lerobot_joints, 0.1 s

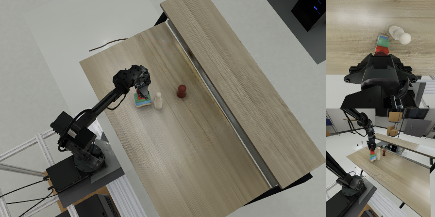R joints 25 0 20 -2 69 24, 265 115 142, 2 0 -100, 0 -100 0, 32. Camera 150 -235 1105, 15 25 -96, 87 -49 1
{"j1.pos": 25.2, "j2.pos": -0.1, "j3.pos": 19.9, "j4.pos": -2.4, "j5.pos": 69.3, "j6.pos": 23.6, "grip.pos": 63}

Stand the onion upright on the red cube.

{"j1.pos": 25.1, "j2.pos": 0.8, "j3.pos": 20.1, "j4.pos": -2.5, "j5.pos": 69.3, "j6.pos": 23.3, "grip.pos": 0}
